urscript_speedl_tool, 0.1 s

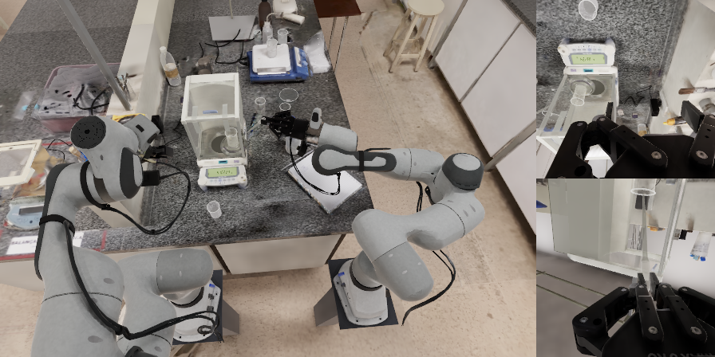R -30 815 735, -94 2 34, -34 9 -94, 11. L -371 726 512, -5 89 45, -100 -2 -8, 87. Camera 1119, -2 86 51, 100 2 0

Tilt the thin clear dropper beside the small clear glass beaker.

speedl(in_tool([-0.006, -0.008, 0.018, 0.00, 0.04, 0.00]), a=5) # right
rq_move(255) # right
speedl(in_tool([0.000, 0.000, 0.000, 0.00, 0.00, 0.00]), a=5) # left
rq_move(0) # left
